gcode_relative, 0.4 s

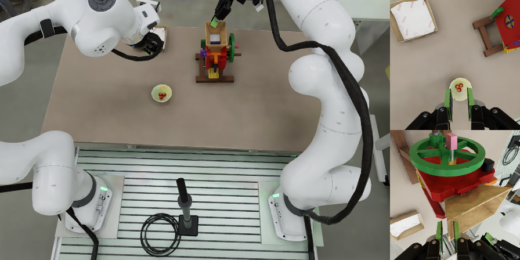R 590 -67 228, -43 47 -77, -89 -4 46, 19. L 436 147 241, 29 -21 -93, -25 -96 14, 28. Camera -204 -17 1076, 38 0 -92, 4 -100 1

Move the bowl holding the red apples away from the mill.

T1 G91 G1 X1.5 Y-1.2 Z3.1 A0.0 B0.0 C0.0 S19.1
T2 G91 G1 X-17.0 Y8.9 Z-43.4 A-1.7 B2.4 C4.4 S20.7
